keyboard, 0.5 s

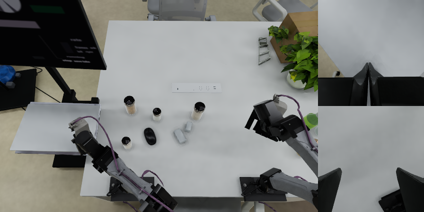R 457 872 342, 27 83 49, 88 -1 -47, 87. L -348 897 289, -72 44 53, 67 26 70, 0. Camera 1064, 1 89 46, 100 -1 0

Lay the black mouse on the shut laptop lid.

L> d1 r37
